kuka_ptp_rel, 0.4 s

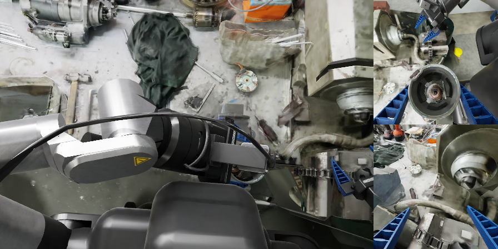R joints 51 -45 -71 -130 65 -65 50, 241 -418 222, 74 29 -60, 38 -92 3, 101. L joints 24 152 78 -119 -10 -39 -54, 192 -112 394, -6 -73 -69, -100 9 0, 78. Camera 148 -2 983, 19 1 -98, 8 -100 0

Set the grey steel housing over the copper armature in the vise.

L: PTP_REL {A1 1.64, A2 0.17, A3 -1.13, A4 -3.73, A5 -1.23, A6 4.39, A7 1.08}
L: GRIP(36.7)
